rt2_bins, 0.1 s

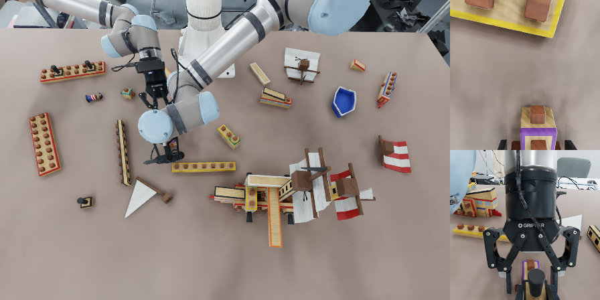R 371 -159 76, 83 15 -54, 19 -98 1, 31. L 414 -148 20, -44 -9 -89, 20 -98 0, 68. Camera 803 7 704, -42 7 -91, 6 100 5

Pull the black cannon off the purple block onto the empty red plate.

0 133 114 130 128 135 119 254 128 128 128 128 128 128 59
